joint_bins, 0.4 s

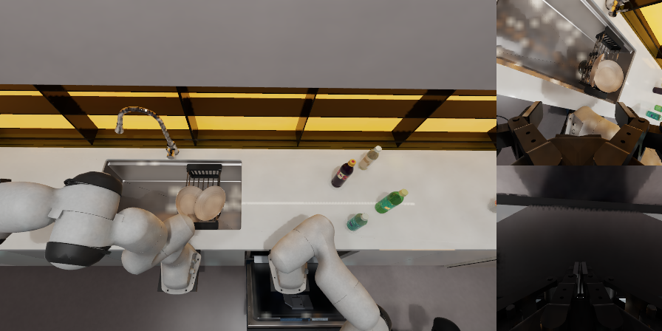R joints -144 85 -15 -78 33 106 -49, -337 -433 -286, 78 8 -62, -10 100 1, 2. L joints 37 -4 47 -112 -17 77 13, 119 637 346, 27 -56 -78, 35 -70 62, 85. Camera -176 -41 1195, 49 -2 -87, 0 -100 2

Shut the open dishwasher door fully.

136 104 129 89 133 141 121 6 128 128 128 128 128 128 128 255
